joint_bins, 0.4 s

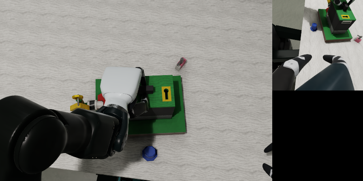R joints -107 -97 118 -30 37 2 2, 355 -259 226, 11 72 -68, 99 1 17, 22, tips -7 71 199, 0 111 197, -12 80 139, -35 88 135, -57 99 133. L joints -126 16 -140 -16 -96 15 52, 493 18 165, 12 -44 -89, 98 19 4, 14, tips -15 92 187, -7 158 172, 5 111 123, 28 117 119, 51 127 115. Camera 196 -3 1006, 33 5 -94, 14 -99 0

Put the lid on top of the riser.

128 128 128 128 128 128 128 72 128 127 128 128 128 128 128 128 128 128 128 128 128 128 128 127 129 128 128 128 128 129 105 127 119 125 128 134 129 128 128 128 128 128 128 128 128 128
